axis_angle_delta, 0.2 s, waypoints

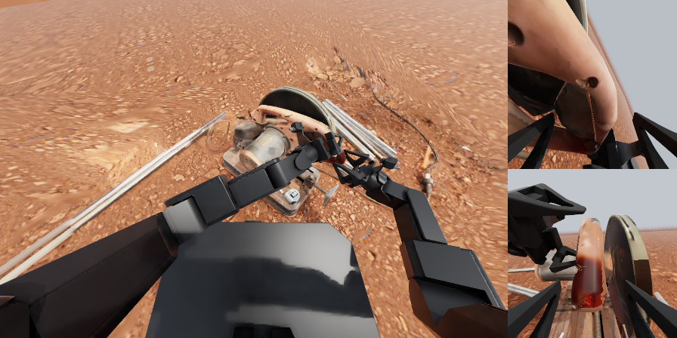R 498 -282 369, 66 73 15, 75 -66 -5, 75. L 532 -218 416, 61 -78 -14, -31 -39 86, 95. Base. Camera 217 24 786, 49 0 -87, 1 -100 0

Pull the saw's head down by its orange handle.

right position: -1.5 -1.5 1.1; rotation: -0.11 0.97 -0.23 0.2; gripper: 7.5
left position: -1.2 1.8 0.5; rotation: 0.72 0.31 0.62 0.5
